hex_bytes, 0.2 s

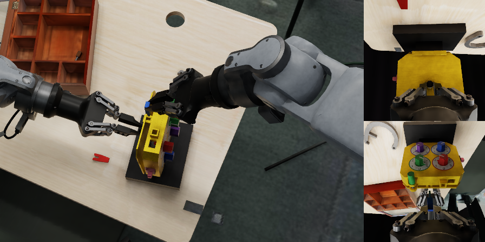R -57 777 356, -70 70 14, -21 -1 -98, 12. L -82 892 354, 92 32 -21, 21 2 98, 14. Camera 1015, 0 92 39, 100 0 0

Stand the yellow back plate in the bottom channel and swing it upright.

800800800800800800FFF7FE8028087FD8377FEFFF
